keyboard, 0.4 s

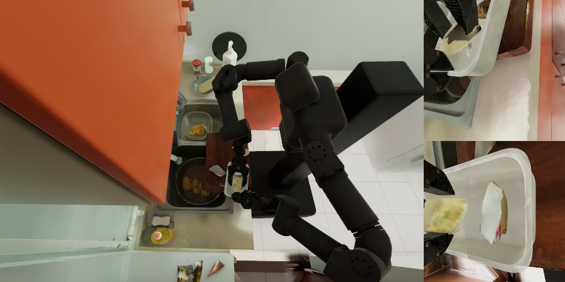R 140 1038 280, 0 87 -49, 99 -8 -14, 53. L 118 1040 217, -50 80 32, -9 32 -94, 2. Camera 1120, 0 89 46, 100 0 0

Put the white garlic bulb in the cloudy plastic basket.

R> f3 s1 k1 z15 L> x2
